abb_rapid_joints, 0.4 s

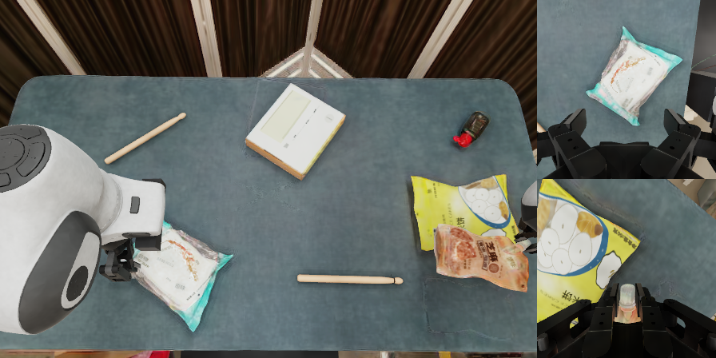R joints 1 8 -37 -139 9 145 -35, 397 -546 124, 1 0 -100, -80 -61 -1, 18. L joints -1 -38 -7 -158 -4 122 36, 333 205 260, 2 1 -100, -100 -8 -2, 85. Camera 212 -16 858, 37 1 -93, 5 -100 1
T_ROB_R: MoveAbsJ [1.2,7.7,-37.4,-138.5,8.6,144.9,-35.2], vmax, fine, tool0;
T_ROB_R: g_MoveTo 18.2;
T_ROB_L: MoveAbsJ [-1.5,-37.9,-6.6,-158.5,-4.1,121.6,36.1], vmax, fine, tool0;
T_ROB_L: g_MoveTo 84.9;

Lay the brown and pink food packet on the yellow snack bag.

T_ROB_R: MoveAbsJ [-3.2,27.9,-29.7,-113.0,19.2,135.8,-37.0], vmax, fine, tool0;
T_ROB_R: g_MoveTo 0.0;
T_ROB_L: MoveAbsJ [-4.2,-16.2,-19.9,-160.1,-9.4,144.2,13.2], vmax, fine, tool0;
